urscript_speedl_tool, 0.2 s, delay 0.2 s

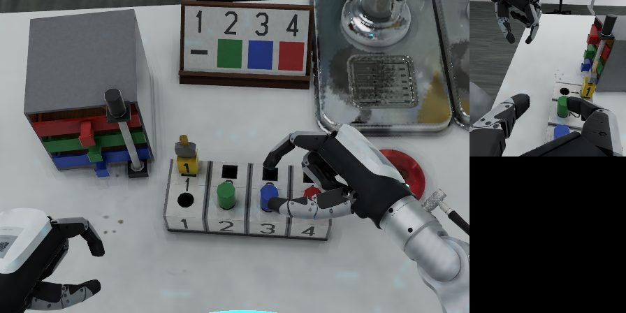R 31 668 330, -93 36 -8, -9 -2 100, 41, tips 11 105 171, 8 166 178, -1 112 105, -22 117 102, -41 128 102. L -188 711 239, 70 71 1, 8 -9 99, 29, tips 14 111 163, 20 162 176, 17 111 102, 38 117 97, 57 126 94. Camera 843, -2 88 48, 100 3 0

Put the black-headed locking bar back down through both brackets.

speedl(in_tool([-0.040, -0.050, -0.056, -0.04, -0.18, -0.05]), a=5) # right
rq_move(129) # right
set_thumb([0.000, 0.000, 0.000]) # right
set_index([0.000, 0.000, 0.000]) # right
set_middle([0.000, 0.000, 0.000]) # right
set_ring([0.000, 0.000, 0.000]) # right
set_little([0.000, 0.000, 0.000]) # right
speedl(in_tool([0.000, 0.000, 0.000, 0.00, 0.00, 0.00]), a=5) # left
rq_move(163) # left
set_thumb([0.000, 0.000, 0.000]) # left
set_index([0.000, 0.000, 0.000]) # left
set_middle([0.000, 0.000, 0.000]) # left
set_ring([0.000, 0.000, 0.000]) # left
set_little([0.000, 0.000, 0.000]) # left
